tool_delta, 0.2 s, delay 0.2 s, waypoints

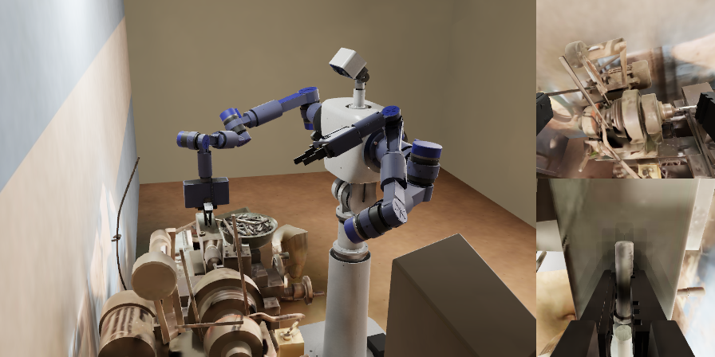R -207 784 1721, 1 100 -1, -97 1 -23, 7. L 94 457 1396, -87 38 -32, -21 29 93, 82. Camera 990, 0 34 94, 100 0 0

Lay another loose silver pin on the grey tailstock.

R500500500500499502517 L500500500500500500500
